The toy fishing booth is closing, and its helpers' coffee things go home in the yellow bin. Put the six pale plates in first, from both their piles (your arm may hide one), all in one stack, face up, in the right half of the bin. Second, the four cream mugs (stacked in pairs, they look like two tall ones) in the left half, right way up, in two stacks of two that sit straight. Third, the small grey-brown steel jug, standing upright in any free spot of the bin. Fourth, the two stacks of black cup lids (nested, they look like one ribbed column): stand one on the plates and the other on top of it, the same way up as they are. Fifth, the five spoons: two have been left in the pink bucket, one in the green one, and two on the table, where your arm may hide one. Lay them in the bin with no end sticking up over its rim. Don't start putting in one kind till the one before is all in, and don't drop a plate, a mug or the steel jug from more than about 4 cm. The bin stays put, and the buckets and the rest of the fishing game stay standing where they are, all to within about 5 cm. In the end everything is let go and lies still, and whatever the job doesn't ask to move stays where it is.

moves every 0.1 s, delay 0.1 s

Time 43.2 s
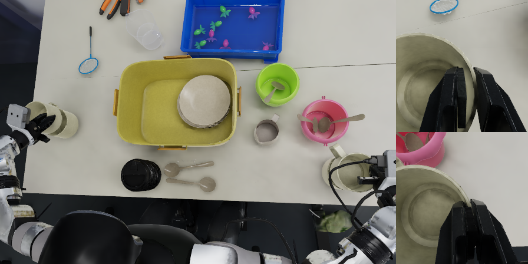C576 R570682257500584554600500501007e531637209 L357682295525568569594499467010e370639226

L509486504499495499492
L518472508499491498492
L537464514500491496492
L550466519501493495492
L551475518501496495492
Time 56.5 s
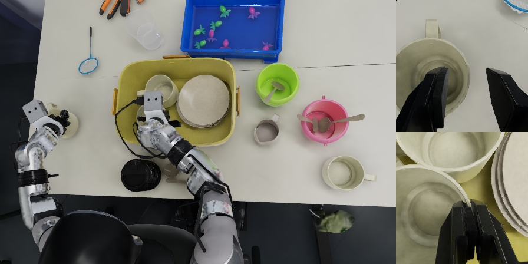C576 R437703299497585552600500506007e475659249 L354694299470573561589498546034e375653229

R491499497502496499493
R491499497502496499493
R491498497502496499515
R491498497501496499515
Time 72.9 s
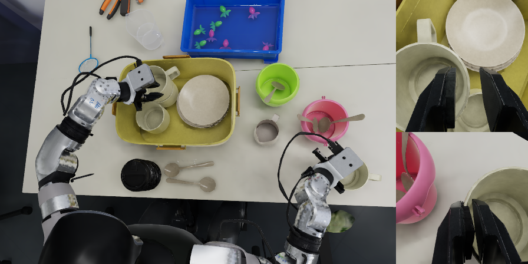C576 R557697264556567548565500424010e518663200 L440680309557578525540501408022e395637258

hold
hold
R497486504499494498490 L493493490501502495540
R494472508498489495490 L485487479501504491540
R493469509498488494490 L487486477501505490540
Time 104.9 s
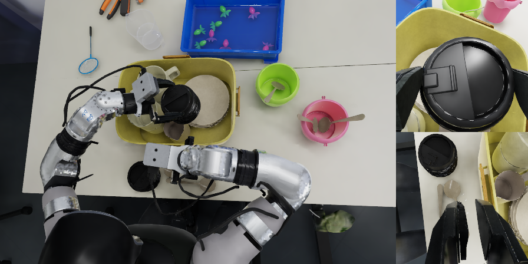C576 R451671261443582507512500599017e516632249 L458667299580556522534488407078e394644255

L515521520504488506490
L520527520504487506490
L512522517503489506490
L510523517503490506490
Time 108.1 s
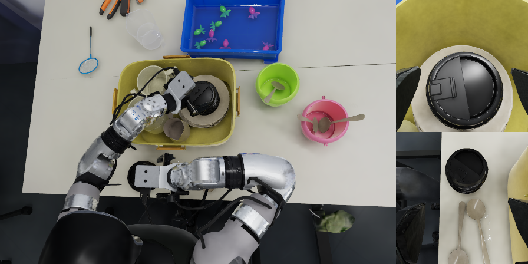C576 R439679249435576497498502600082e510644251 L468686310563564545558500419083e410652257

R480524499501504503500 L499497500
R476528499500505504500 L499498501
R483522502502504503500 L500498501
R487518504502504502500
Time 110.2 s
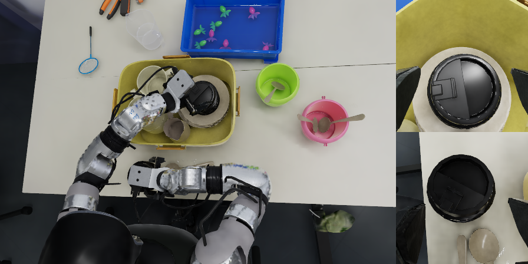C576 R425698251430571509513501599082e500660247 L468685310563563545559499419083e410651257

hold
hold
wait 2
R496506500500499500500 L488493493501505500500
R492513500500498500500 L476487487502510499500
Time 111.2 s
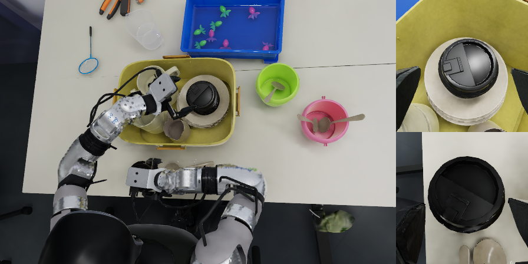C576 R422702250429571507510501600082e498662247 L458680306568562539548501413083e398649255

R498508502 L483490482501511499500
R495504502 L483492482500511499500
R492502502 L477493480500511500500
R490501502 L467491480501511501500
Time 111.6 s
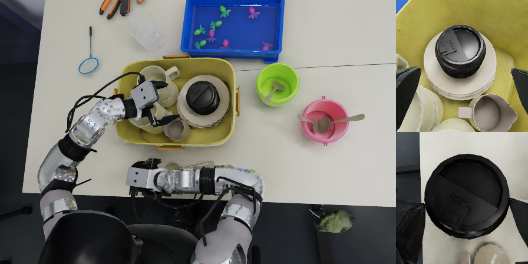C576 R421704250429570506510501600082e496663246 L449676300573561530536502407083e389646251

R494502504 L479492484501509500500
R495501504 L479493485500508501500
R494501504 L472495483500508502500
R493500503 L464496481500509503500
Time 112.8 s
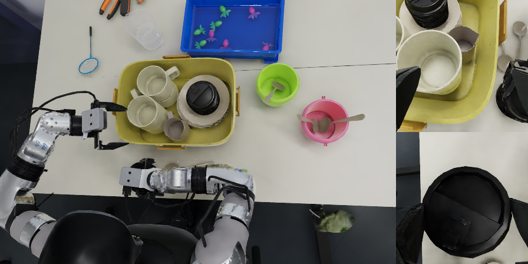C576 R416705250430571506510501600082e492663247 L419672281573568508509502400083e372635235

L472501489500503504500
R500500501500500500477 L472501489500503504500
R500500500500500500477 L470504487498503505500
R500500500500500500481 L468504486498502506500
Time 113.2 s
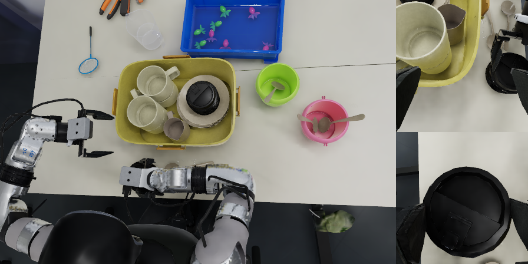C576 R416705251430571507510500600079e491663247 L409673276570572502503501400083e370633230

R500500500500500500482 L473503488499502505500
R500500500500500500482 L479503491499501503500
L487502496
L492501499
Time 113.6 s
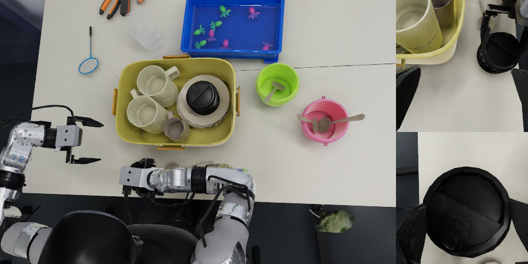C576 R416705251430571507510500600078e491663247 L402674272567575499499500400083e369631227

L495501499
L495501500
R500496500 L495501500
R500492500 L495501500
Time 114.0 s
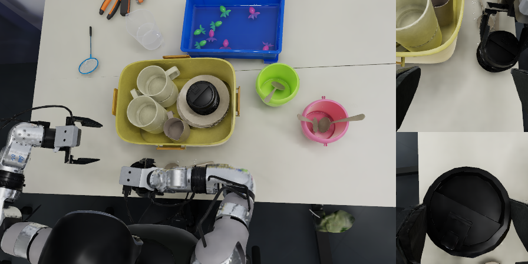C576 R416705251430571507510500600078e491663247 L401674272566575499499500400083e369631227

R499488499 L496501499
R499489498 L498501499
R500491498
R500491498
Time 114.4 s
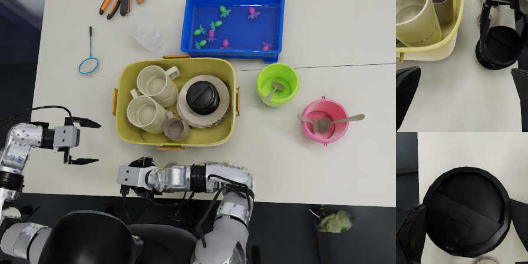C576 R416702252430571508510499599078e491662248 L400674272566575499500499400083e369631227

R500490498
R500490499
R500493498
R500497498
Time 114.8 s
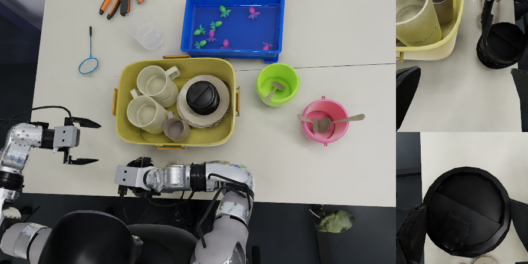C576 R416699252430571508510499599078e491661249 L400674272566575499500499400083e369631227

R500499498
hold
hold
R503485500498496501490
R506470501497492501490
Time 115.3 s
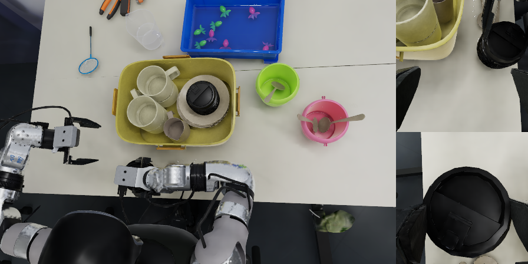C576 R416698251430571507509500600078e491660249 L400674272566575499500499400083e369631227

R507460500495490502490
R508460499494489502490
R508459499494489502490
R505473500496493501490
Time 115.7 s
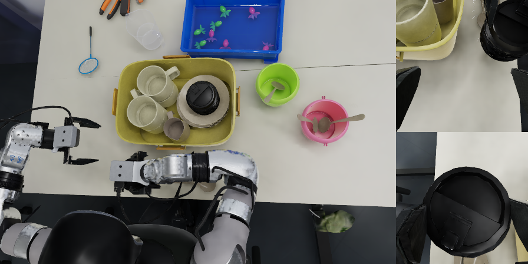C576 R419685252428569496497504600078e494653254 L400674272566575499500499400083e369631227

R506474501496495501490
R509470505495495502490
R511461509495494502490
R507473506496496502490
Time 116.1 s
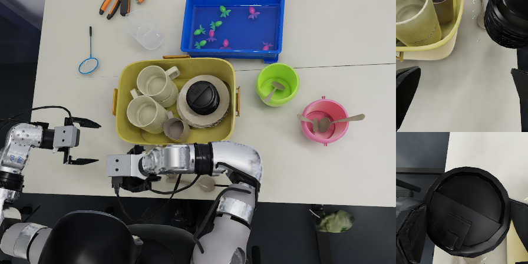C576 R422674253428568487489508599078e496645257 L400674272566575499500499400083e369631227

R509477512497500501490
R514476519497503501490
R517472526498504501490
R518478529498508501490 Le500494501
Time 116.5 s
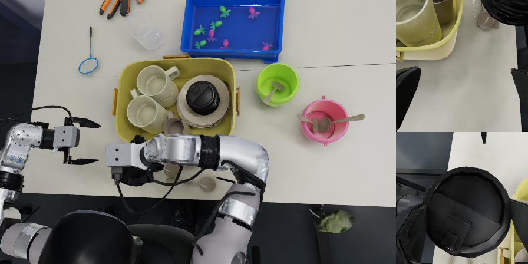C576 R426665258428567484488511599078e500638258 L400674272566575499500499400083e369630227

R520485534499512501490 Le500494501
R519491533500513500490
R520494535501513500490 L500503498
R521497536501514500490
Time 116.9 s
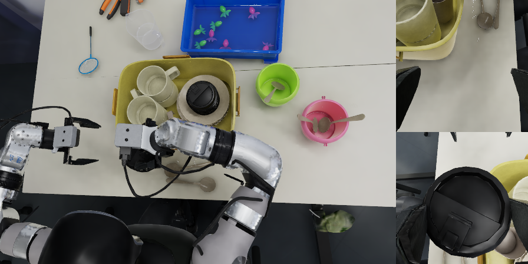C576 R433661267427567490498513599078e505634256 L400675272566575499500498400083e369629227

R524497540502516500490
R524500539502516500490 L506505493499502500460
R526502539503516499490 L512510485498504499460
R526504538503515499490 L517514479497506498464
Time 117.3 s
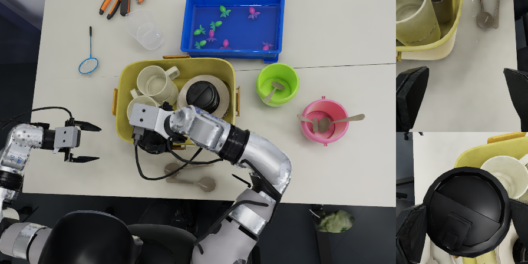C576 R441662279427569504515511598078e509634254 L401676271566575498499498400059e369629227

R527507537503515499490e506506496 L521516476496507497483
R528510536502515498490e505507496 L523518473496507497494
R529509537503516498490 L523520471496508498500
R519503526503511499490 L515513480498505499500
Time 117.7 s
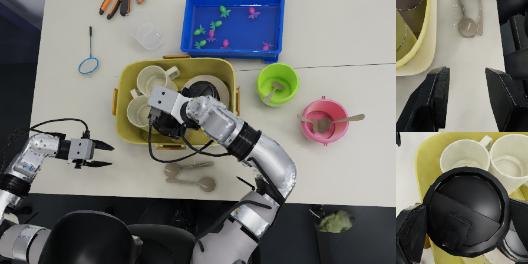C576 R449666290431570517532509594078e511635253 L408681262568573489492493401033e369630225

R520505526503511499490 L517514482498505499500
R524508529504512499490 L521517480498505499500
R529512534504514498490 L526522475497505498500
R522509524503510498490 L517516482498503499500
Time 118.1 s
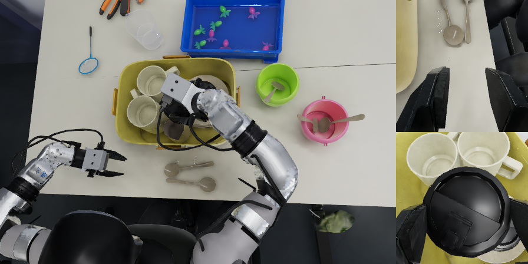C576 R456669299435571528544505590078e511636252 L415687255569571484486491401033e368632225

R518506521502509499490 L519516484500502499500
R517507520502509499490 L524519485
R521509523502510498490 L531522481501502499500
R515505517502507498490 L520516486
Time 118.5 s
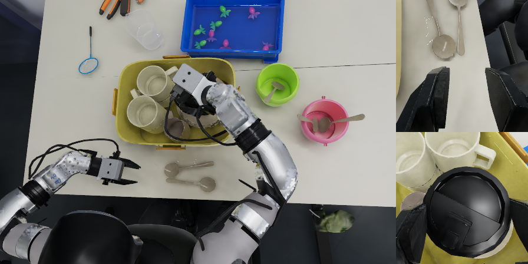C576 R462672305440571535553503585078e511638252 L423693251570569483484492402033e369637225

R510506510502504499490 L520516489501500500500
R505507505 L526519491503499500500
R504509504 L534522489504499499500
R504505504 L521516490
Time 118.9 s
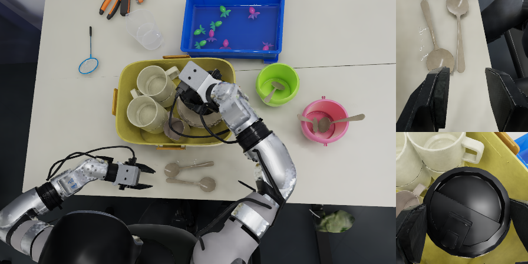C576 R464676308441572538556502583078e511639252 L433698248572568487486496401033e371643226

R504505504 L522516493504498500500
R504506504 L527517496505496500500
R504508504 L531518496506496500500
R504506504 L522515496505497501500
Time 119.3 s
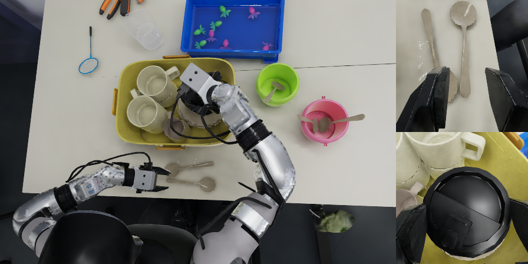C576 R464678308441571538556502583078e511640252 L442704248573568494490502400033e374651227

R504508503 L511509495
R504512502 L505503494
R505511501 L503501494
R506510500498502498490 L503500494
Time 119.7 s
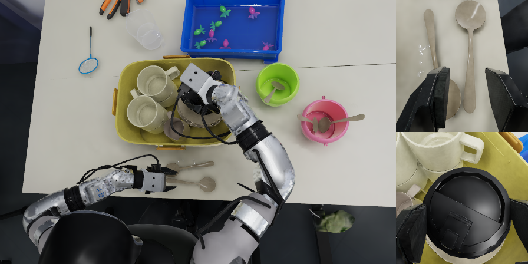C576 R463679309440569540555500583078e511642251 L445707248572569499493505400033e376655227

R507509499497502498490 L504499494
R507508499497502498490 L504499494
R506508498497502498514 L503499495
R504501502500501499506 L502500497
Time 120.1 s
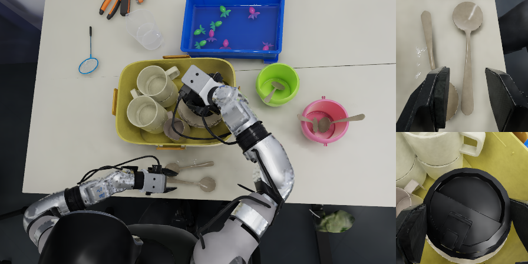C576 R464681308442571539556501583078e510642251 L446707247572569498492505400033e376656227

R504500502
R503500502
hold
hold
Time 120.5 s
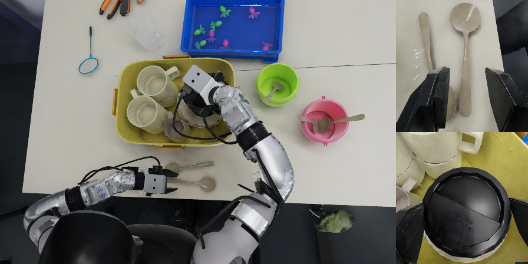C576 R465682309442572539557501582082e510642251 L446707246572569497492505400033e376656227

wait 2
R500493500
R500488500
R499487499
R498488499
R498489499
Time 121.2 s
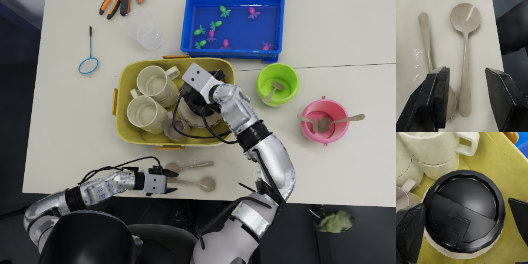C576 R466679309444572540557499582082e511641252 L446707246572569497492505400033e376656227

R498489499
R497489499
R497489499
R498491499
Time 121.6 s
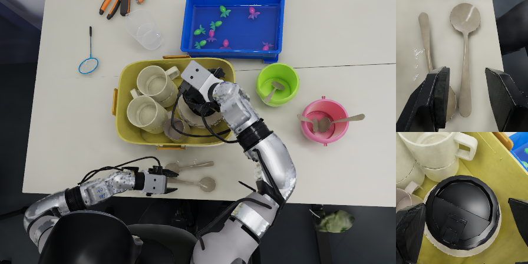C576 R466676309444572540557499582082e511639252 L446707246572569497492505400033e376656227

R498494499
R498496499
R497497499
R497497499
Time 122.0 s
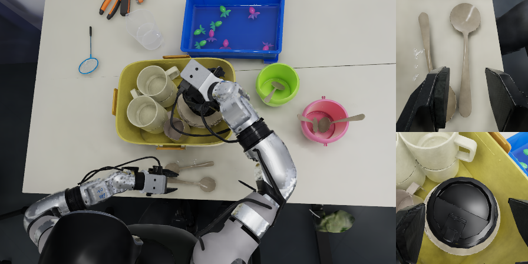C576 R466675309444572540557500582082e511638252 L446707246572569497492505400033e376656227

R498497500
R498498500
hold
hold
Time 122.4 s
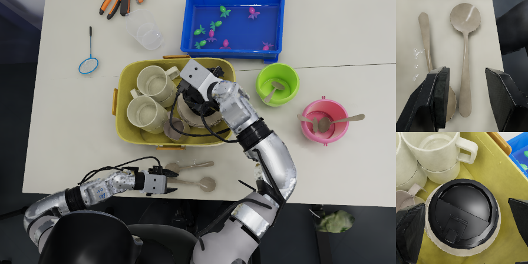C576 R465674309443572540557500582082e511638252 L446707246572569497492505400033e376656227

hold
hold
R514495499503503502460 L501507500
R529491497507505504460 L503515500
R528490496508504504464 L503516500
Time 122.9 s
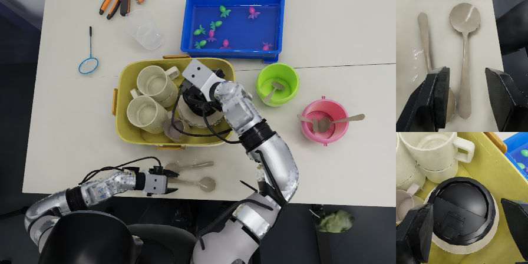C576 R469674309443571542559499581058e513638250 L447708246572569497492505400033e377656227

R525488496509503504483 L502514500
R528487496510504505494 L501512500
R535487496511506505500 L502512500
R523488497509504504500 L501509501
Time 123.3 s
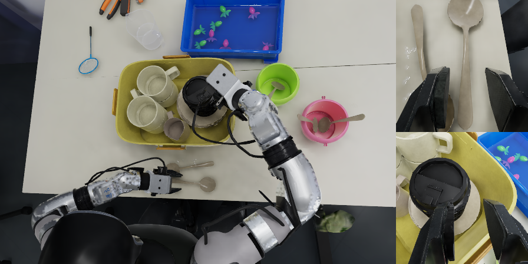C576 R481671307444564552565495576032e522638241 L448713246572569497492505400033e379659227

R523490496508503503500 L501507501
R529493493507503502500 L501507500
R538495491508504501500 L502507500
R525494494507502501500 L501505500
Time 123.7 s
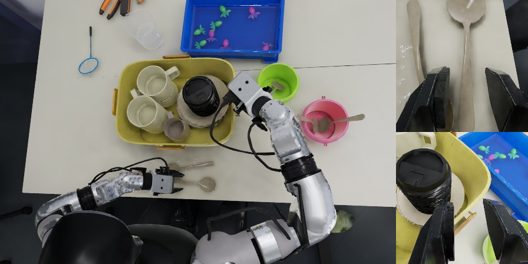C576 R492669305446558561569490571032e527637233 L449716246572569497492505400033e380661227

R525496493506502499500 L500503500
R531500490505503497500
R538504486505503496500
R526500491504501497500
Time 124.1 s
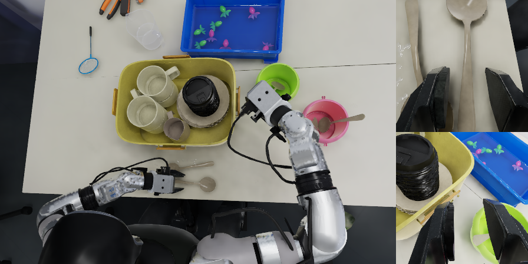C576 R502670301449555566571485569032e529634226 L449717246572569498492505400033e381661227

R526502490504501496500 L499500500500500500468
R530507486502502494500 L499500500500500500468
R537511483502502492500 L500500500500500500483
R526505489502501495500e502499490 L500500500500500500492
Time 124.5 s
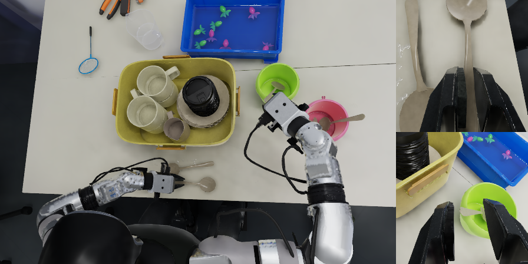C576 R512672296453556568571479567032e531632221 L449717246572569497492505400009e381661227

R526507488502501493500 L499500500500500500492
R530511485501501491500 L500500500500500500492
R536514481500500489500
R526509487500500492500
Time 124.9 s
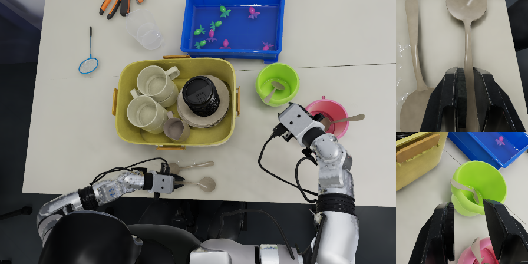C576 R522676291458559569570473566032e531631218 L449717246572569498492505400009e381661227

R525511486499500491500
R524514484498500491500
R526516482497501490500
R522515483497501491500
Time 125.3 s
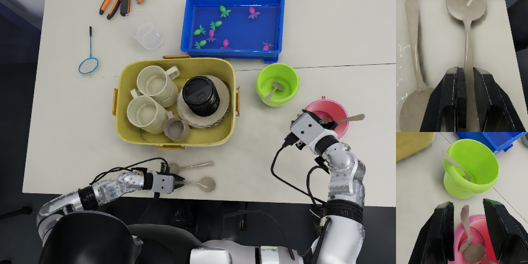C576 R529679287463561570567466566032e531632216 L449717246572569498492505400009e381661227

R517512487497500494500
R511507491498500496500
R507506493498501498500
R505505494497500498500 L500495500
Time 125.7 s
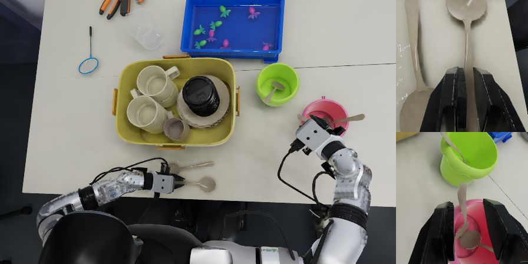C576 R533681285466563569566463566032e531632216 L449717246572569498492505400009e381661227

R504505495497501498500 L500491500
R505505494497501498500 L500490500
R505506493497501498500 L501490502
R504503496 L501490502
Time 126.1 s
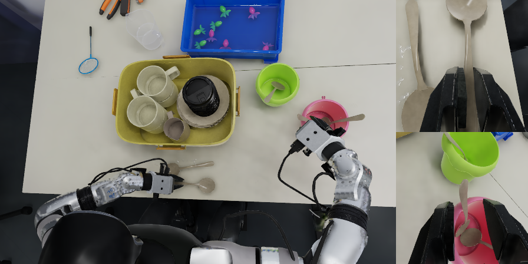C576 R534682284467565569565463566032e531632215 L448715246572570497491505400009e380660227

R502501498 L501490502
R502501498 L500489501
L500490501
L500492502
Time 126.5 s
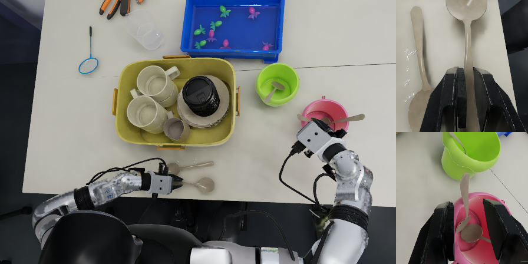C576 R534682283468566568565463566032e531631215 L448712246572570498492505400009e379659228

L501495502
L501497502
L500498502
L501498502
